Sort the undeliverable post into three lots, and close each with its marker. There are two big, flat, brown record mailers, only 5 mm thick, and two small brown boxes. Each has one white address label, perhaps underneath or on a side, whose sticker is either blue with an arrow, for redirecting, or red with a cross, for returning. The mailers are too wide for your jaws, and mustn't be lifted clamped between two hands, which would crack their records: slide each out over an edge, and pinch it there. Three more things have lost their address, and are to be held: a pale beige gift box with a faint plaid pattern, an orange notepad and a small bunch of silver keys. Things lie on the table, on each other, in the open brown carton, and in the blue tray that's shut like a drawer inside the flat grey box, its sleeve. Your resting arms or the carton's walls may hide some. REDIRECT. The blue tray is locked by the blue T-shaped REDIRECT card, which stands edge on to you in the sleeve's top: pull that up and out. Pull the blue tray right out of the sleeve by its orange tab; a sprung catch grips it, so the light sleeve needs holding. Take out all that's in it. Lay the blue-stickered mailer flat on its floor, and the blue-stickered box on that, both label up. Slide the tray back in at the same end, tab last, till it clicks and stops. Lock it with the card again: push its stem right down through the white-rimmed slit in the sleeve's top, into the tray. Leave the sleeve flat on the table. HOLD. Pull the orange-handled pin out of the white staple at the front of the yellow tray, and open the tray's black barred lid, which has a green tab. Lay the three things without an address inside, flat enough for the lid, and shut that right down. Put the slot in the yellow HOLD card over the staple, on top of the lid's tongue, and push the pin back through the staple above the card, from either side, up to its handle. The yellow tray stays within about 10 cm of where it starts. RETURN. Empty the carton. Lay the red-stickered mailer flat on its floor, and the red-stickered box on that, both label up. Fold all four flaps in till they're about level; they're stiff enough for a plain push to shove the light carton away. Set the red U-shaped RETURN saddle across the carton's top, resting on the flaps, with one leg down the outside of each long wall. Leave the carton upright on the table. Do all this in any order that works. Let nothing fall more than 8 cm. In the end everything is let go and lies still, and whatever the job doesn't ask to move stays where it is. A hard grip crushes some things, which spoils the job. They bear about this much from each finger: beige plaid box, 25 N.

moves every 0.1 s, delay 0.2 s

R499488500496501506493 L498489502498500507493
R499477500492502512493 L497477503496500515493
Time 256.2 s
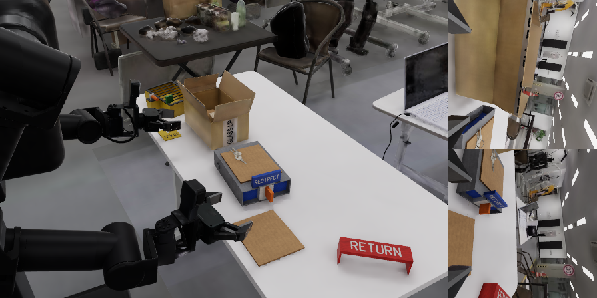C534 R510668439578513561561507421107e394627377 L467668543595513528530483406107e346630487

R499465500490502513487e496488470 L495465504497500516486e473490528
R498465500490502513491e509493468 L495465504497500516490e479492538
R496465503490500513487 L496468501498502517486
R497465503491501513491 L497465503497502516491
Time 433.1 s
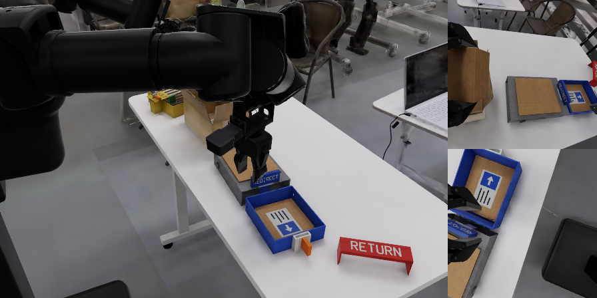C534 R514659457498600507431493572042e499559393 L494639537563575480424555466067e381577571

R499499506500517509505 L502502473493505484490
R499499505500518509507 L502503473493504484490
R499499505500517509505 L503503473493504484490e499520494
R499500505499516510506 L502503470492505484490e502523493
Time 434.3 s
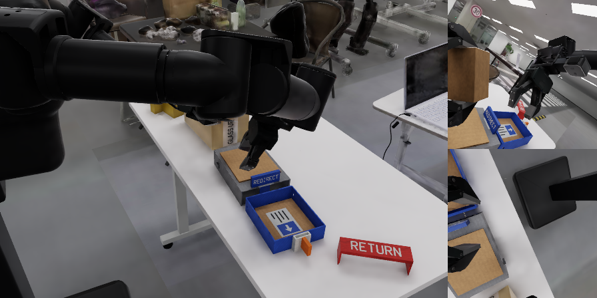C534 R510654467458588521505480598060e499569395 L500639501586497449475585453067e388601560

R498500506498515513500 L505522470492504484490
R497499508498515513500 L503515482496502492490
R497498508498514513500 L502507495
R497497508498514513505 L501500503
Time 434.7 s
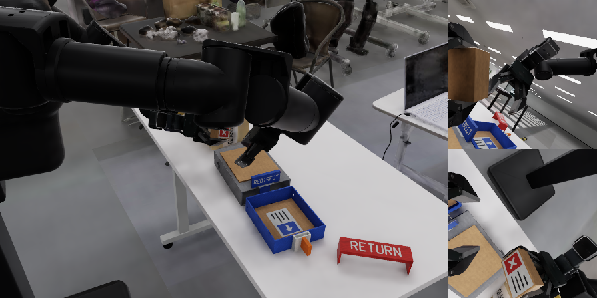C534 R509652470447580529529485595065e498573395 L501646489579475445489584446067e398611550

R497497508498515512505 L501499502
R496497507499513514500 L501499502
R496497507500511516500 L501499502
R498500505501511516500 L501499502
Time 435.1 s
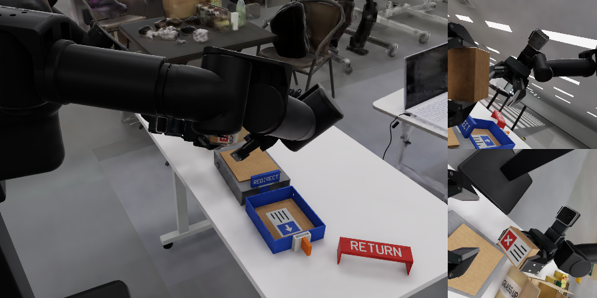C534 R507650474439569539549495587070e498576393 L501646489580475445489584447067e399613548

R497500506501511516500e495519495 L501499501
R497500505501511516500
R498499506502512516500
R498500505501512516500
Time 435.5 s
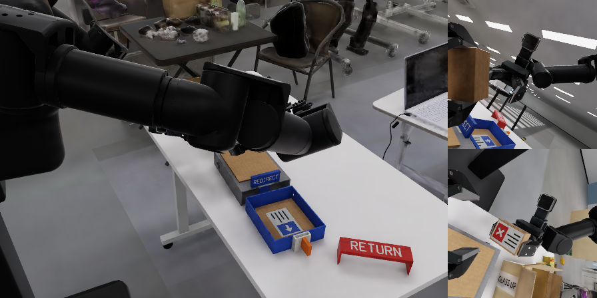C534 R506648477431553550562507578070e496582392 L501646489580475445489584447067e399613548

R498499505501511517500
R497499505501510516500
R498500506501511516500
R497499506501511516500
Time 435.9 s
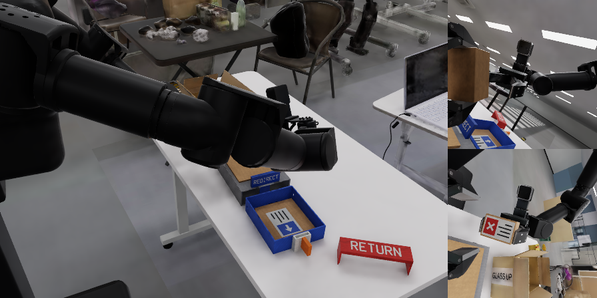C534 R505647479430535562571521568070e494587390 L501646490580475445489584447067e399612548

R497499506501511516500
R497500503500506510500
R497500503500506510500
R498497506501509513500
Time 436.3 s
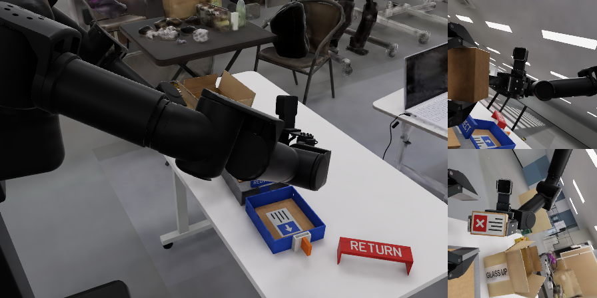C534 R504646481433520572573535558070e493590388 L501646490580475445489584447067e399612548

R498501504501506510500
R498502501500502504500
hold
hold
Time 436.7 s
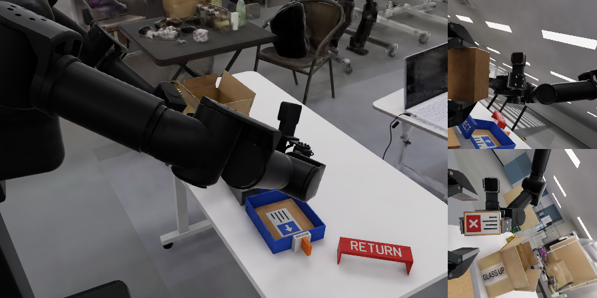C534 R504645483437511577573543553070e492592387 L501646490580475445489584447067e399612548

hold
hold
R492504508501500499500
R486506515502499498500
R484505514
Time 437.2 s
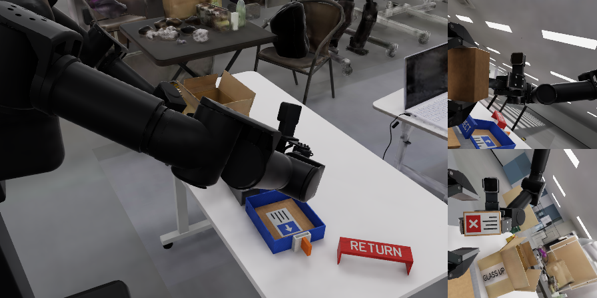C534 R504645484438511578574542552070e492593387 L501646490580475445489584447067e399612548

R487503512
R490503510
R489503510
R491502508
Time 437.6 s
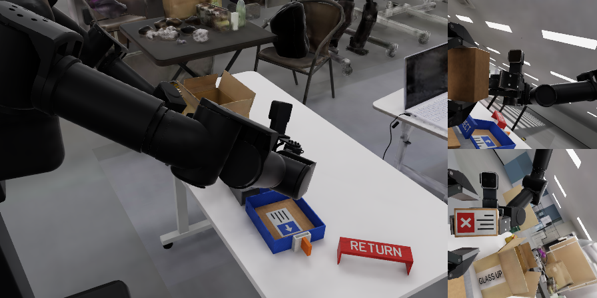C534 R499646489437511577574541554070e491594389 L501646490580475445489584447067e399612548

R493502506
R495502504
R494503504
R494503505
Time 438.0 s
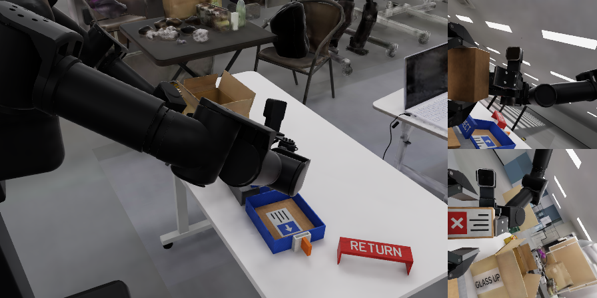C534 R497647492437511577574541554070e491594390 L501646490580475445489584447067e399612548

R493502506
R495502504
R496502502500499500460
R498502500500499500460
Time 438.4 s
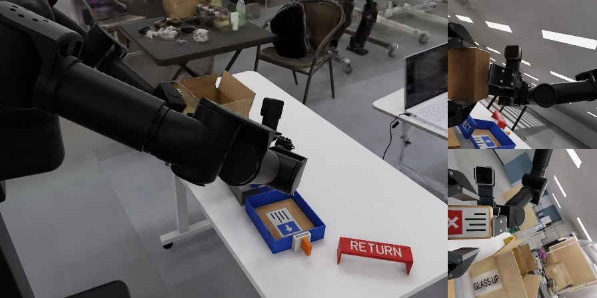C534 R495647494437511577574541554070e491595391 L501646490580475445489584447067e399612548

R499502500500499500470
R500502499500500500484
R499502499499500499484
R499501500499500500484
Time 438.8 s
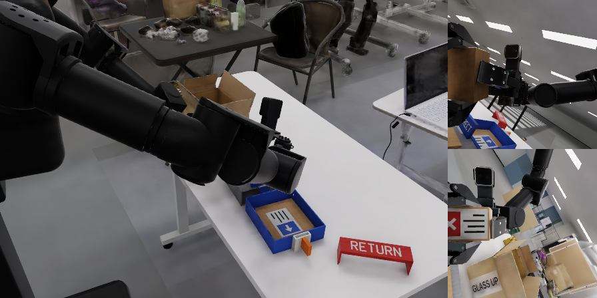C534 R495647494437510577573541555046e491595392 L501646490580475445489584447067e399612548

hold
hold
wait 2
L500499500500500500522
L500499500500500500522
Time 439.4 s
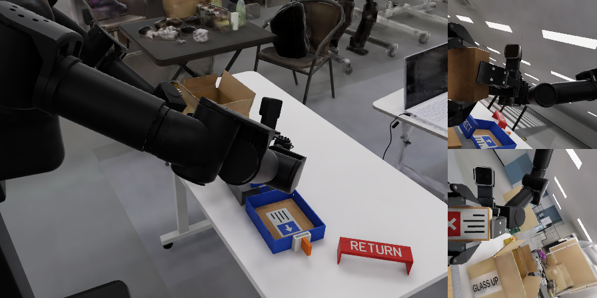C534 R495647494437511577573541555046e491595392 L501646490580475445489584447067e399612548

L500500500500500500518
R501498501 L500502502500500500506
R501498501 L500502501
R501498501
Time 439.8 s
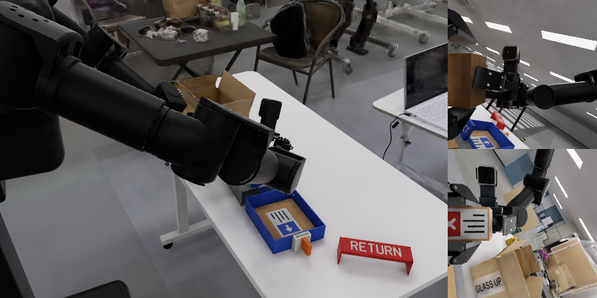C534 R494648493436511576573542554046e491595392 L501646490579475445489584446087e400612548

R500498501
L488505508
L476508516
L474511518
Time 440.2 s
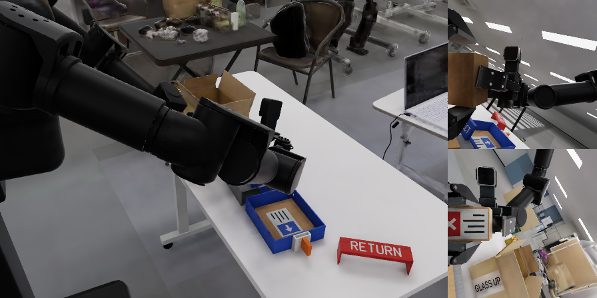C534 R494648494437511577573541554046e491595392 L500645490579474445490584446087e398612549

L479506518498497504500
L482499520496494507500
R499507496495499494490 L488493521493491510500
R498514493490499488490 L495488520491489512500
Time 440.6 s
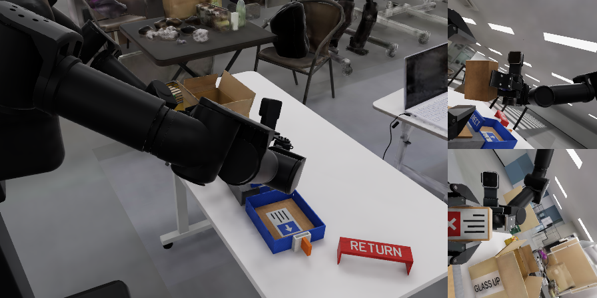C534 R494648494437511577573541555046e491594391 L492647499583477449488582444087e391610553

R498515490488499486490 L497487520491489513500
R498514491487498486490 L497488523491489513500
R497516490487498486490 L497492521491489512496
R497518489488498486490 L497495516491489512500
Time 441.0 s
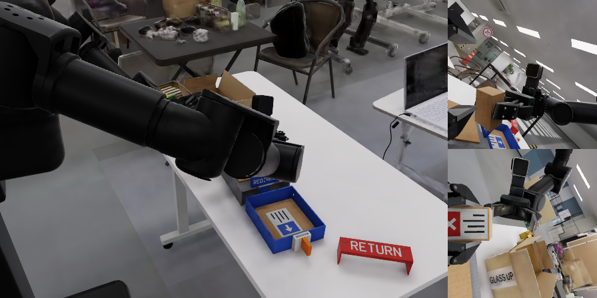C534 R493654491440535572580536549046e494588388 L491643508593488466485571432087e381605559

R497519487487498486490 L497498514490489513495
R497518488487499487490 L497498514491489512500
R498515490488498486490e503487497 L498499515491489512500
R497516489488498486490 L498499516491489513500
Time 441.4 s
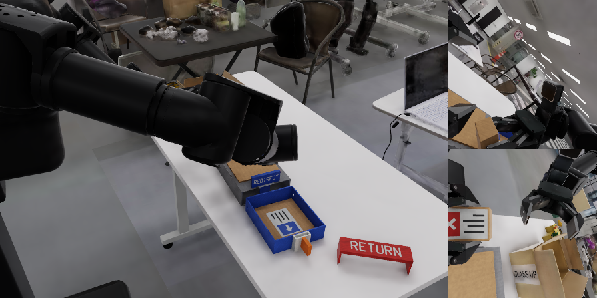C534 R492662487449558563585527544046e496581387 L491642515599502483485559420083e374600562

R497515491488499487490 L498498517491489512500
R497516491488498487490 L499497518491488512500
R497518489487498486490 L500498519491488512495
R496519489487498486490 L501496518492489511495
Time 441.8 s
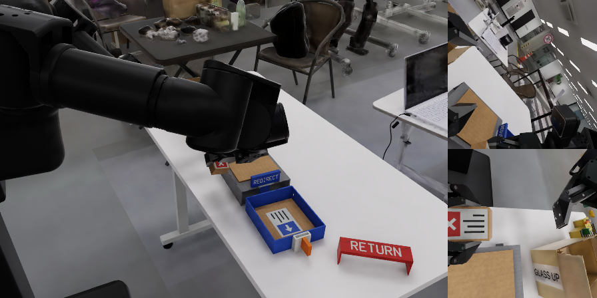C534 R492670483461577550589518542046e497576388 L490643522598521499490544411083e372596564

R496517490487498486490 L500497519492489511495
R497515491487498486490 L501496519492489511500e500496502
R497514491487498486490 L501496520492488512500e502497501
R497515491487498486490 L500497519491488512500
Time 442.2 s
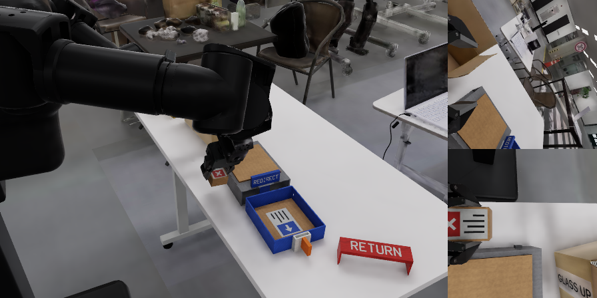C534 R491677479478592534591507541046e498573395 L490643529592538511498531405077e372593566

R497510494493498493490e499504513 L501496517491489511500
R498503498e499505501 L503495519492488510500
R501501498 L503496520492488511500
L502497520492488512500
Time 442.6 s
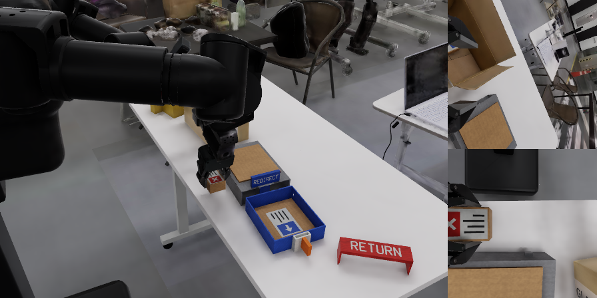C534 R490681476489597523591500542046e498572401 L489644536580557519510519402077e374592566

L503496520492488511495
L504496520492488511495
L503498519492488511495
L503499519492488511500
